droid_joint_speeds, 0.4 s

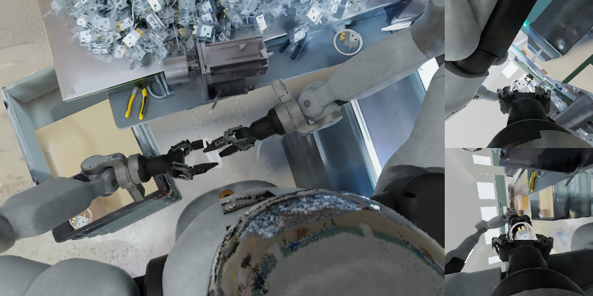R joints -156 -49 54 113 141 -5 -42, 224 23 63, -10 96 -26, -6 -27 -96, 101. L joints 20 -30 82 -97 91 21 -57, 223 12 60, -10 -99 6, 73 -11 -68, 86. Camera 85 35 910, 17 -5 -98, -30 -95 0

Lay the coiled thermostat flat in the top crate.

[0.34, 0.23, -0.28, 0.01, -0.34, -0.21, -0.12, 0.00, -0.02, 0.24, 0.06, 0.13, 0.03, -0.06, -0.21, 0.34]
